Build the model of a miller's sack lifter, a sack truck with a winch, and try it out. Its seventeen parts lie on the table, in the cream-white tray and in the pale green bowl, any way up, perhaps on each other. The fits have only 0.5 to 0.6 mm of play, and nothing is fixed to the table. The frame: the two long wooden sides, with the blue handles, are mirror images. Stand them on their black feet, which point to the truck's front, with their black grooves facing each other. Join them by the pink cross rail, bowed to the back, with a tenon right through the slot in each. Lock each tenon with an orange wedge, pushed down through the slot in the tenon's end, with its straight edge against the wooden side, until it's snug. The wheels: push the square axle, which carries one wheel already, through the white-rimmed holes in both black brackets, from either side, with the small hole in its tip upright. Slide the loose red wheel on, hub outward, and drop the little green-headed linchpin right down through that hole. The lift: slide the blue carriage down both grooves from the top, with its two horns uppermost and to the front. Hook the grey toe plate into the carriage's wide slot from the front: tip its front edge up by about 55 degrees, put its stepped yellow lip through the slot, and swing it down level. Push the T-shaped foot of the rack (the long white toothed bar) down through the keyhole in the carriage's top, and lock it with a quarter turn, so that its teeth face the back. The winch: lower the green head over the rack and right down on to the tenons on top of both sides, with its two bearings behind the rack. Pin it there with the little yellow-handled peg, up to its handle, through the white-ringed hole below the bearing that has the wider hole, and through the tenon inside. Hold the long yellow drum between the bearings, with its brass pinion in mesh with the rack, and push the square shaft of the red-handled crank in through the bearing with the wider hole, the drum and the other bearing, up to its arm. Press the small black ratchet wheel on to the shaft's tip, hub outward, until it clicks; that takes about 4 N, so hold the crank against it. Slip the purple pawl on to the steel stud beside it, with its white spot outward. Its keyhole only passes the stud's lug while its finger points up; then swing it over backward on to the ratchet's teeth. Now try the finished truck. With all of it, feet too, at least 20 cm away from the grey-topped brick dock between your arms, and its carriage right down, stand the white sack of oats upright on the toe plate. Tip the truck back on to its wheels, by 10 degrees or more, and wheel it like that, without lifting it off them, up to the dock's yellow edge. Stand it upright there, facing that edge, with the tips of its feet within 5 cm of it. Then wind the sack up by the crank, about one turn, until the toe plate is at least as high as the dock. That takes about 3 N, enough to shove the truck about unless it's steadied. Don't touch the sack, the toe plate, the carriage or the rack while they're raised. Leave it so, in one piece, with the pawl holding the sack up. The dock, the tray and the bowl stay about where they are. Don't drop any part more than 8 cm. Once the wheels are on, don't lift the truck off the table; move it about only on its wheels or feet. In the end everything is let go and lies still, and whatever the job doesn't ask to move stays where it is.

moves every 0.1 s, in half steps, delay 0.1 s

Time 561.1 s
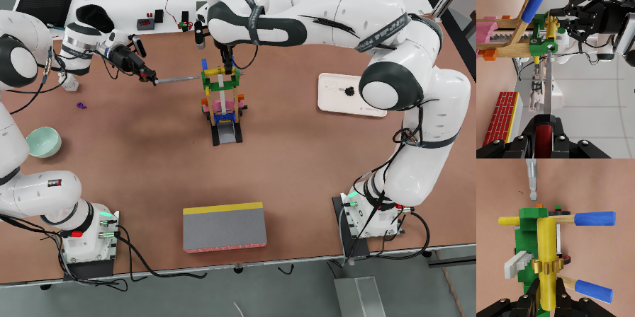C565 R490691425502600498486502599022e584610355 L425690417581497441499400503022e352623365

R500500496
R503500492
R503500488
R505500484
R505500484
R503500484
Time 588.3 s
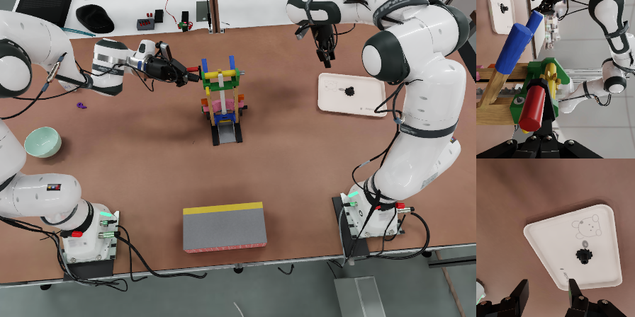C565 R596717456543584466547511587051e598615374 L464690415596501471501400500000e363610352

R612602546499520466500
R610606546499520466500
R599610539501518466500
R592610530501516466500
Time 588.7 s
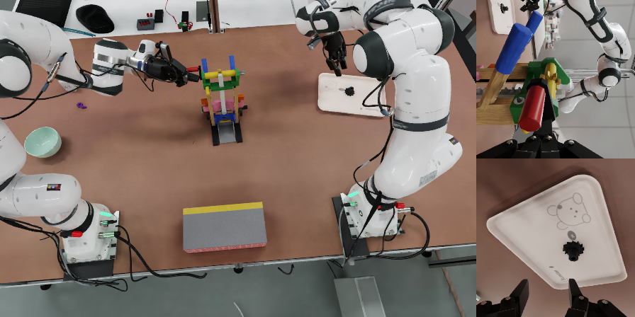C565 R612733458547578458558509581051e597623383 L464690415596501471501400500000e363610352

R570594520501510470500
R557574511502506474500
R535542515504502480500
R522516520504498482500
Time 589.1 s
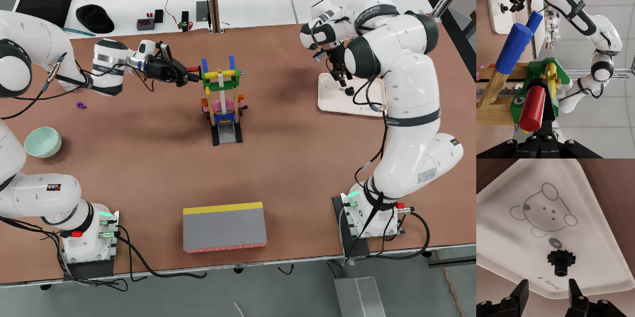C565 R622748457550573453564506577051e597631390 L464690415596501471501400500000e364610352

R514500521505498484500
R512494523505498486500
R512494523505498486500
R512494523505498486500
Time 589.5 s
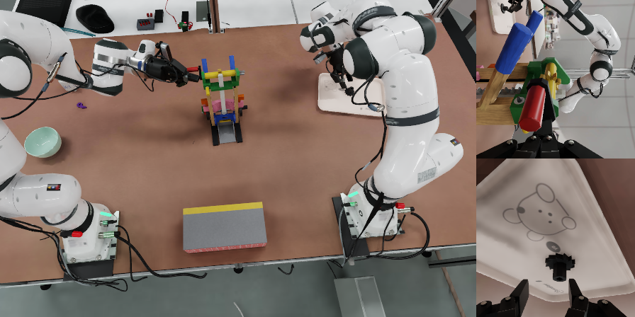C565 R623749457550572453564505577051e596633390 L464690415596501471501400500000e364610352

R510496521503498488500
R505502514501498490500
R503504506499498494500
R502504500
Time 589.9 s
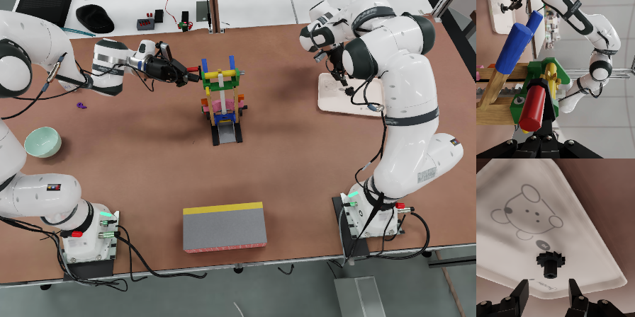C565 R624749460554572456563500577051e596634391 L464690415596501471501400500000e364610352

hold
R502496496
R500494498
R500494498
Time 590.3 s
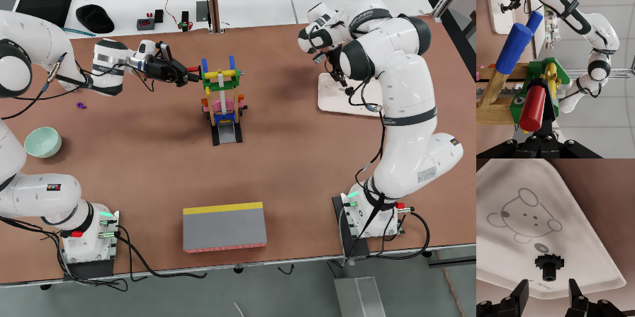C565 R625750460555570455563500578051e595635392 L464690415596501471501400500000e364610352

R500496498
hold
R498498496
R498498496
R498498496
R498498496
R498498496
R498498496
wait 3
R509512489
R516522481
R518526480
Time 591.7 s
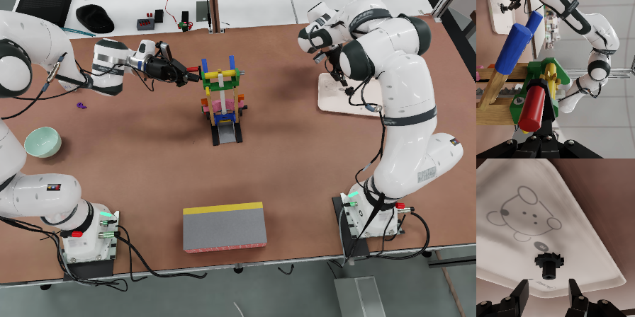C565 R625749460556570454563500577051e595635392 L464690415596501471501400499000e364610352

R520528484
R519528488
R519524492
R517522493
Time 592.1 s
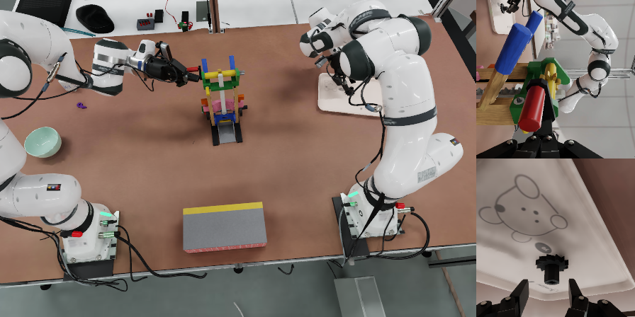C565 R627753456556569453564501577051e595635392 L464690415596501471501400499000e364610352

R514518495
R512518497
R512518497
R512516497506500503500
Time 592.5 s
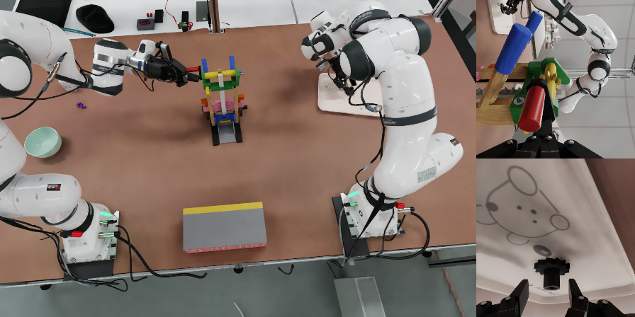C565 R629755455556569453564501577051e595635392 L464690415596501471501400499000e364610352

R512512501506500503500
R508508503
R506506505
R504504504
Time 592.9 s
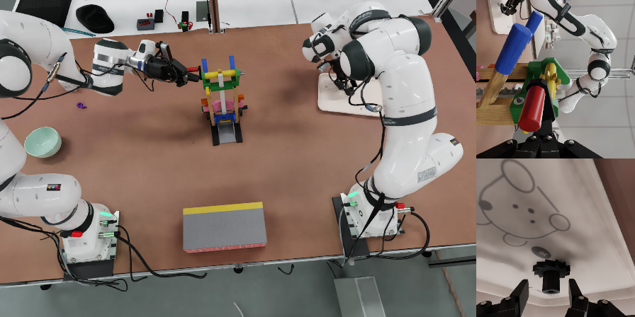C565 R630756454555569453564501577051e595635392 L464690415596501471501400499000e364610352

R504504504
R504504502
R504502502
hold
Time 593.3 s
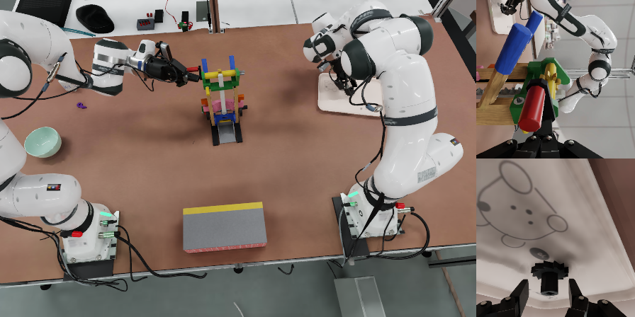C565 R630757454555570454563501577051e596634391 L464690415596501471501400499000e364610352

hold
hold
R496502500
R496502500
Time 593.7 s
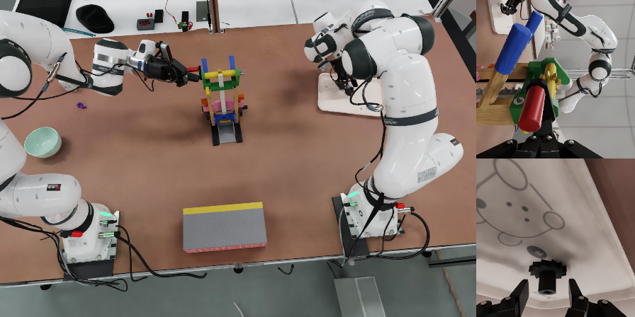C565 R631757455555571455563500577051e596634391 L464690415596501471501400499000e364610352

R496502500
hold
hold
hold
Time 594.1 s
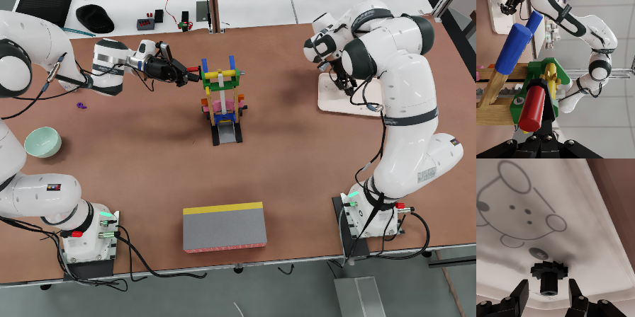C565 R630757454555571455563500577051e596634391 L464690415596501471501400499000e364610352

R502500500500500500460
R502500500500500500460
R500500500500500500460
R500500500500500500463
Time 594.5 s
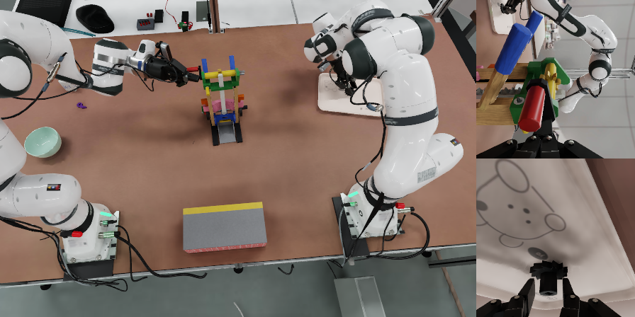C565 R631757454555571455564500577029e596634391 L464690415596501471501400499000e364610352

R498500500500500500478
R500500500500500500479
R500500500500500500479
R500500500500500500479
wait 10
R500492500
R500482500
R500466500
R500450500
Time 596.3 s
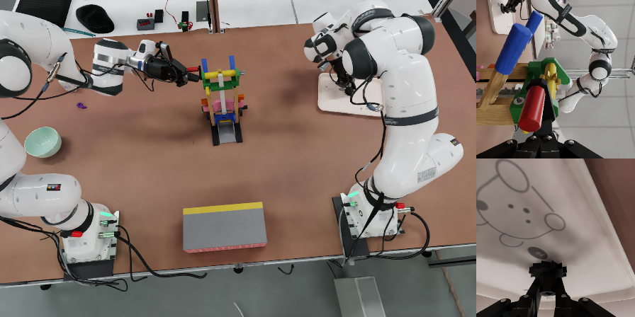C565 R631756455555571455563500577021e596633391 L464690415596501471501400499000e364610352

R500440496
R501438492
R503454490
R503470488
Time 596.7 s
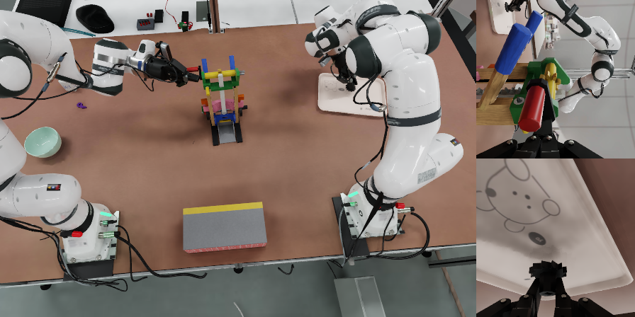C565 R630750456554572456564499577021e597630389 L464690415596501471501400499000e364610352

R505484488
R505490488494498497490
R505492490494498497490
R505492492494498497490
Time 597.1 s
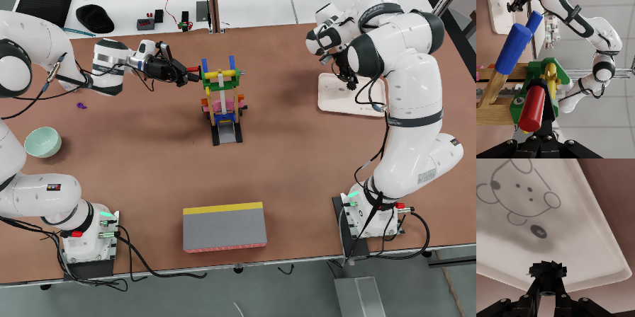C565 R630748455554572456564499577021e598629388 L464690415596501471501400499000e364610352

R503492494
R502492498
R502494500
R502496502
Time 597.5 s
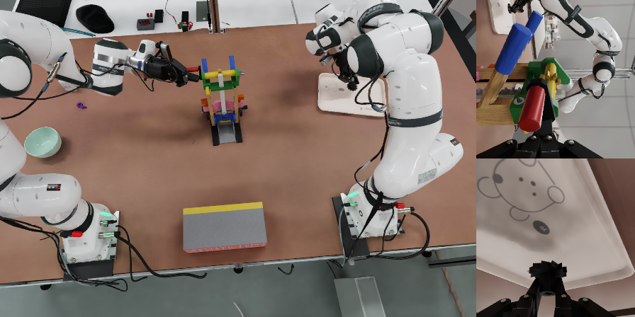C565 R630747454555570455564500577021e598629388 L464690415596501471501400499000e364610352

hold
hold
hold
hold
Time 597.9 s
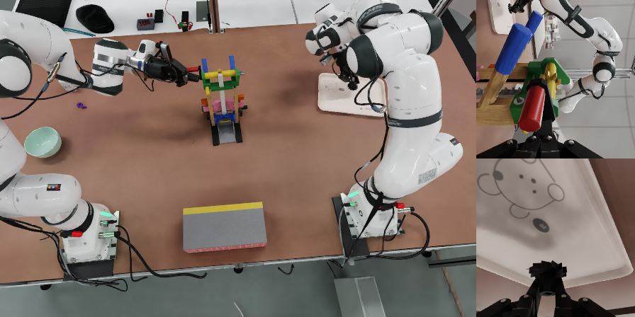C565 R631747454555570455563500577021e597628388 L464690415596501471501400499000e364610352

hold
R472488494499502512490
R445474487496502522490
R406454475495504536490
R377436465494506548490
R361424459493506556490
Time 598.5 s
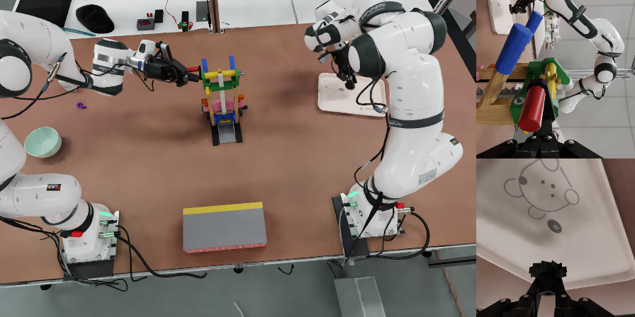C565 R624743453549573453563507578021e598626386 L464690415596501471501400499000e364610352

R359418455493506558490
R364420452493506560490
R368422450491508559490
R370426450491508559490
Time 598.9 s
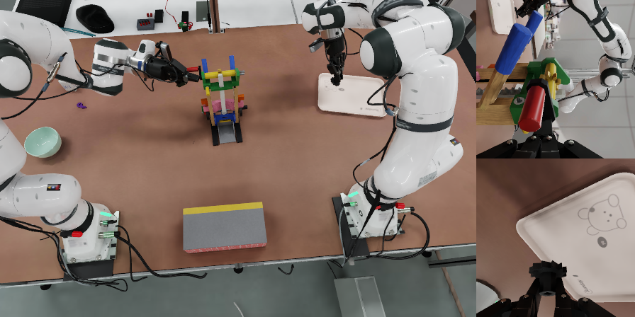C565 R604731448529581449559527576021e601618380 L464690415596501471501400500000e364610352

R370426452491508557490
R370426454491508557490
R368424454491506557490
R367422456491506557490
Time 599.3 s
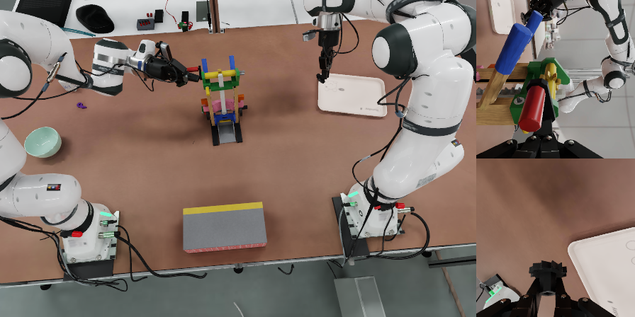C565 R585720442505583445550546573021e604612375 L464690415596501471501400500000e364610352

R369422456491506557490
R369422456491508557490
R369422458491508555490
R369424458491508555490
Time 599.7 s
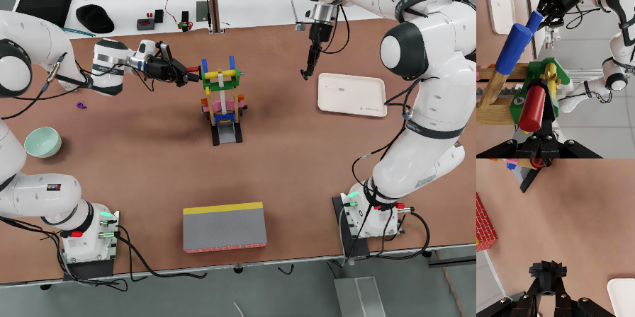C565 R565708436482578441536562570021e606609371 L464690415596501471501400500000e364610352

R367424458489508555490
R365428460489508555490
R365432462489508555490
R363438464489508555490
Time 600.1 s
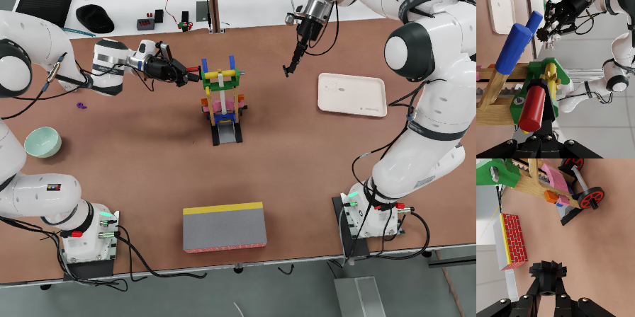C565 R545698430461567437519573566021e607608369 L464690415596501471501400500000e364610352

R363444464489508555490
R370462470491508551490
R375480479492508549490
R396500493495508534490
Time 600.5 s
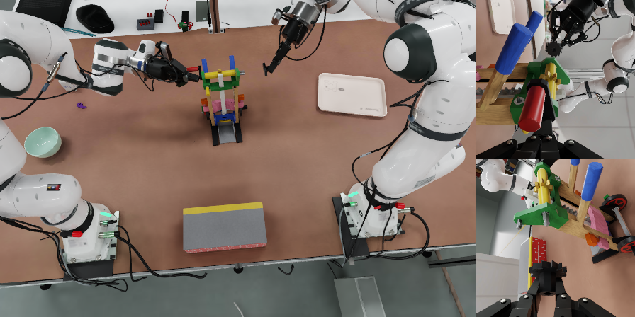C565 R525690423445551434499579562021e606608369 L464690415596501471501400500000e364610352

R411516502496508520490
R439516513497508510490
R458510518497508508490
R472504522499508506490
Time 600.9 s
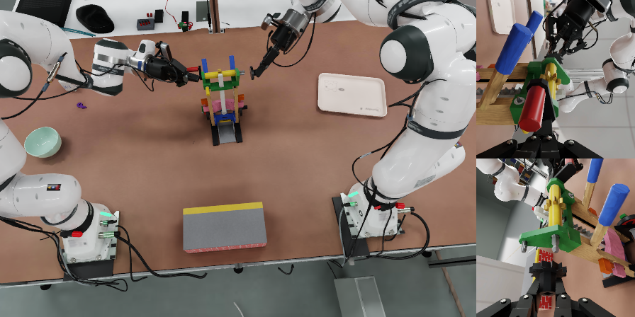C565 R515691420441545433492579560021e604609370 L464690415596501471501400500000e364610352

R478500526499510506490
R478500524499510506490
R478500524499508506490
R484502519498506504490
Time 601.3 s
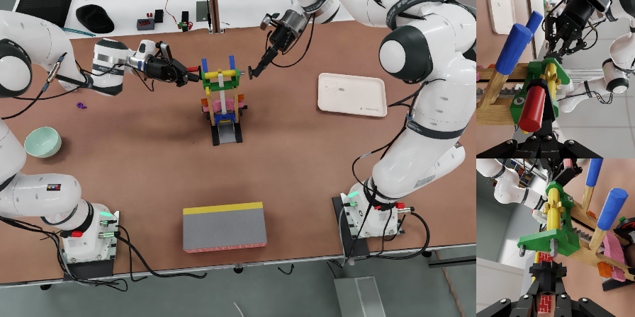C565 R513691420439544434492579561021e604609370 L464690415596501471501400500000e364610352

R489502513
R493502509
R497500506
R500498504
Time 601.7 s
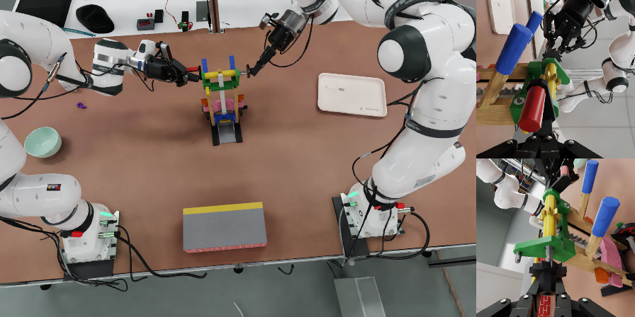C565 R512692422437543435492579560021e603610371 L464690415596501471501400500000e364610352

hold
R500496498
R500496496
R500498496
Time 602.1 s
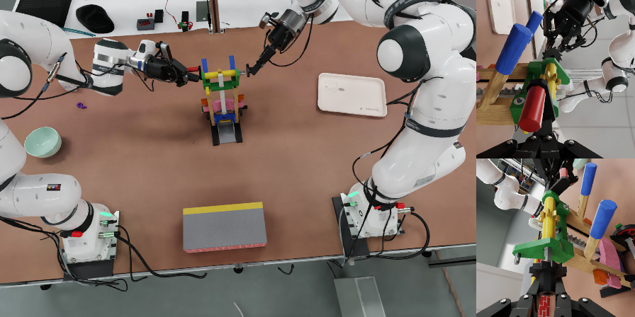C565 R511692423437543435492579560021e603611372 L464690415596501471501400500000e364610352

R502498496
R502498496
R502498496
R502498496
R502498496
R502498496
R502498496
R502498496
R502498496
R502498496
R500500496
R496500496
R495500493
R491500493502498498490
R493502493
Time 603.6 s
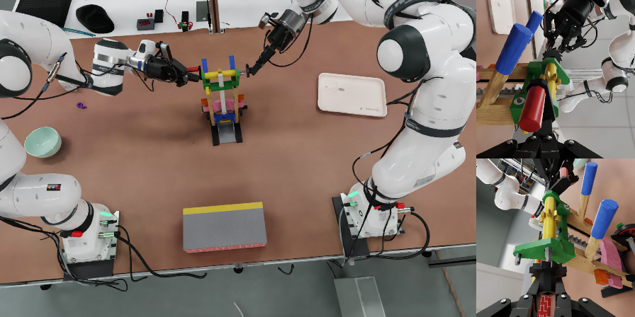C565 R511691422437543435492580560021e603611372 L464690415596501471501400500000e364610352

R494502495
hold
hold
hold
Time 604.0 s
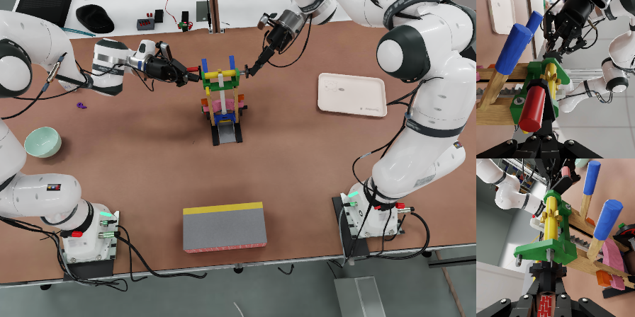C565 R510691422437543435492580560021e603611372 L464690415596501471501400500000e364610352

R498502502
R500504504
R500504504
R501504506
R501504506
R502504504
R502504504
R502504504
R502504504
R502504502
R502504502
hold
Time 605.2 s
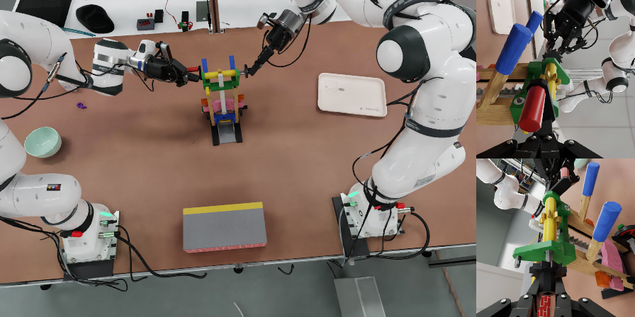C565 R510691422437543435492579560020e603611372 L464690415596501471501400500000e364610352

hold
R500502500
R498500500
R496500500
R494500499
R494500499
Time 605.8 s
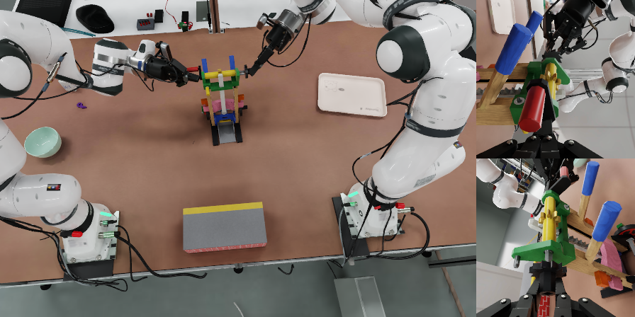C565 R510692422438544435492579561020e603611371 L464690415596501471501400500000e364610352

R494502499
R494502499
R494502499
R494500499
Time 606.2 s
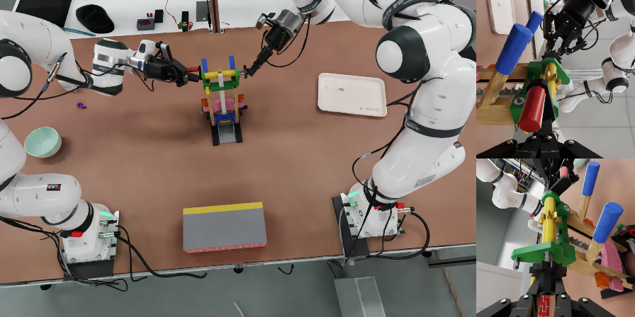C565 R509692422438544435493579561020e602611371 L464690415596501471501400500000e364610352

R492500499
R494500499
R494500499
R494500499
R496500500
R496500500
R496500500
R496500500
R496500500
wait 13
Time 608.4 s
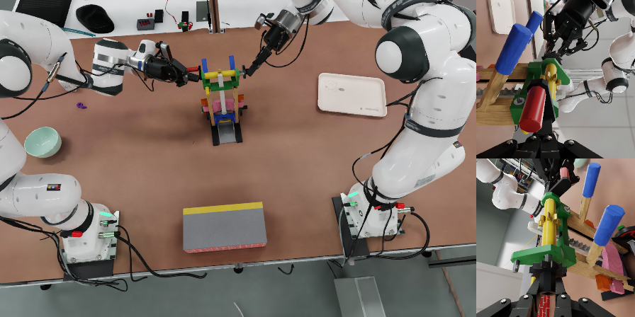C565 R508692422438544435492579561020e602611371 L464690415596501471501400500000e364610352

hold
R504500502
R504500502
R498500500 L498500500494500497500
R494500499 L496498500488500497500
R490500499 L496498500482500496500
R484500497 L494494499480500494500
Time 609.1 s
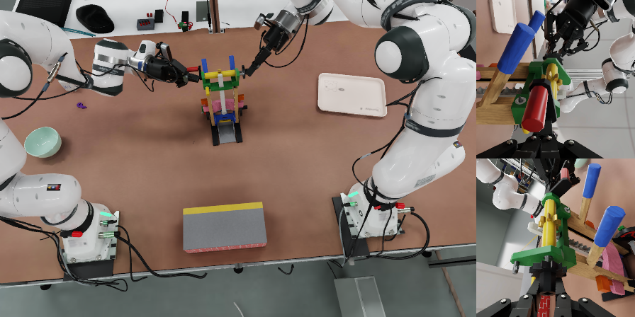C565 R508692421438544435492579561020e602611372 L464691415596501471501400502000e364610353

R482500496 L496492502484500495500
R482500496 L498490504488500495500
R484500497 L499488506492498495500
R484500497 L501488506496498496500
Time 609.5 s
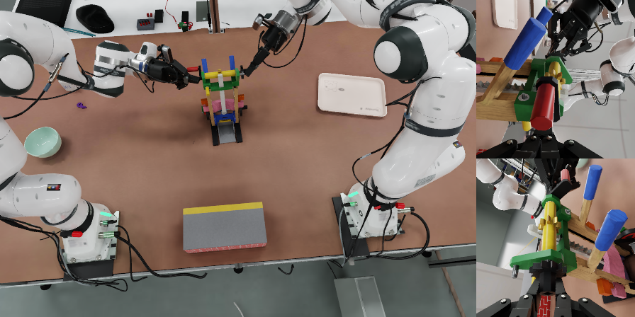C565 R506692421438543435492579560021e602611372 L465691414595499470501400508000e363611354

R482500496 L503488506496498496500
R478500496 L505488507496498496500
R476500496 L505488507496498496500
R474500496 L505488507496498496500
R476500496 L505488507496498496500
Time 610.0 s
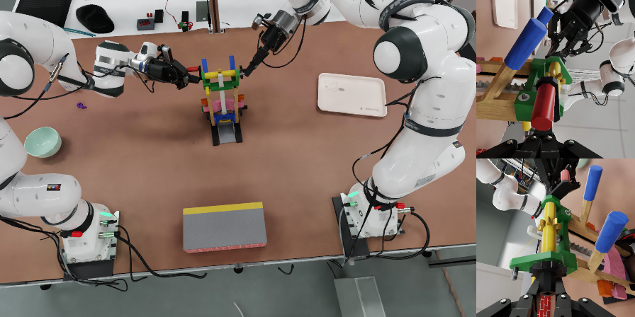C565 R505692421438543435492579560021e601612372 L465691414595499470501400509000e363611354

R478500496 L505488507496498496500
R482500496 L505488507
R488498499 L504492502
R488498499 L504492502
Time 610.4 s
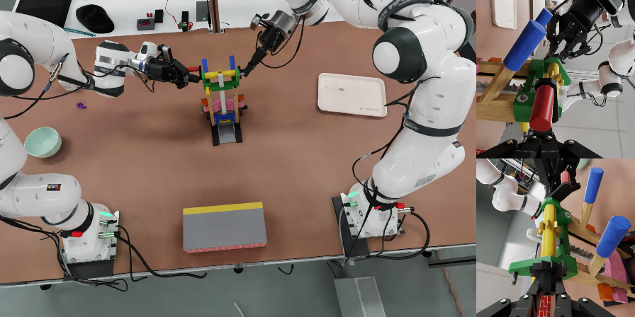C565 R504692421438543435492579560021e601612372 L465691415595498470501401510000e363611354

R488500497 L504492502
R488500497 L504492502
R488500497 L504492502
R494500497 L500494500
R500500498 L496498498500500500500
L496498498
L498498498
L498498498
L498498498
L498498498
L498496498
L498498498
L498498498
R500500498500500500514 L490498501
R500500498500500500508 L484498503
R500500498500500500508 L478498504
L471500505
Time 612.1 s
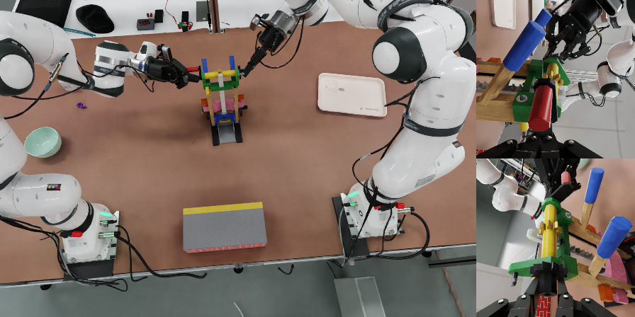C565 R503692421438543435492579560028e601612372 L464690415595497470500401510000e363611354

R508500505 L459500508500500502500
R511498507 L449498509499502506500
R510498505 L431496512497502514500
R506498503 L417494511494504522500
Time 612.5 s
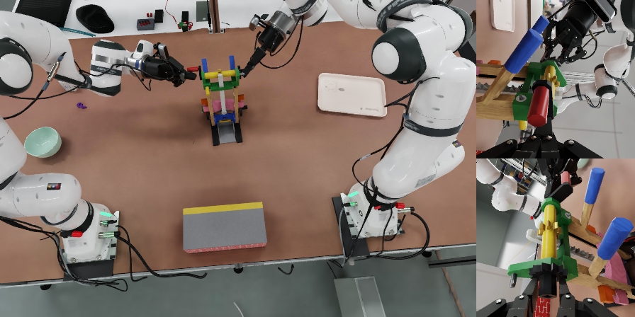C565 R503692421438544435492579561028e600612372 L461689417596496472499401512000e362611354

R508494503 L395492509491504535540
R510492505 L377488507490504545540
R519486514 L365490506489502551540
R526480520 L359494503487502553540
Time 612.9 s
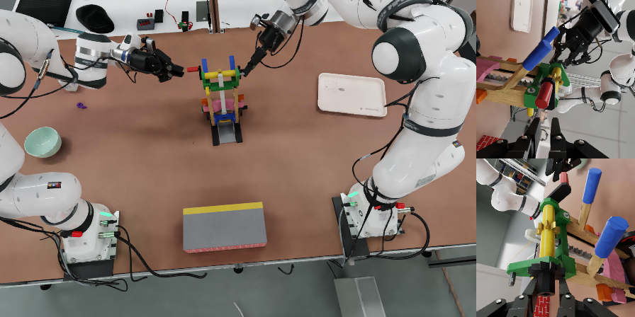C565 R504692422438544435493579561028e601612372 L448688422596507472512402518023e359609351

R536472529 L355504501487498555526
R541466534 L355512501485498553513
R553468531 L355520503485494553500
R564474524 L357526505485494553500
